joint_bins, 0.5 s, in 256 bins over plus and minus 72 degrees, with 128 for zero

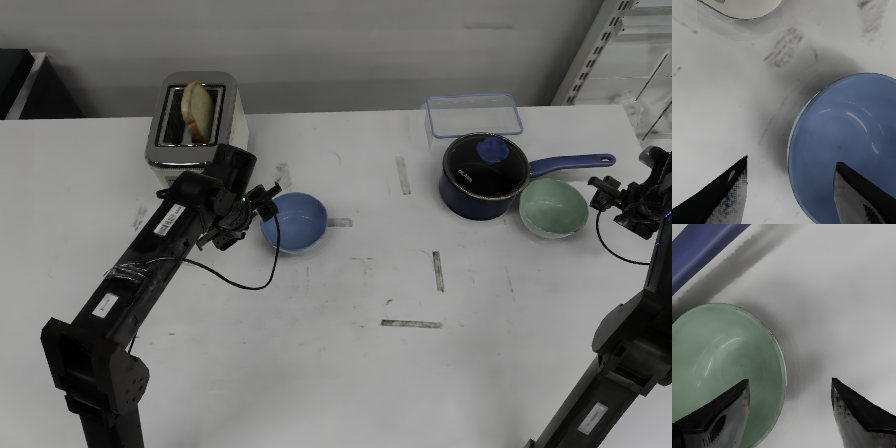R joints -32 125 124 -65 -15 5, 459 -532 100, 44 3 -90, -49 -83 -27, 46. L joints -22 115 109 -61 -2 -53, 447 131 106, 36 -10 -93, 48 -83 27, 47. Camera -7 -22 870, 51 0 -86, -2 -100 -1

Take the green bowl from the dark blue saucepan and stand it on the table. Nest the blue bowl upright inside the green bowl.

128 128 127 129 128 128 134 128 128 128 128 128 128 133
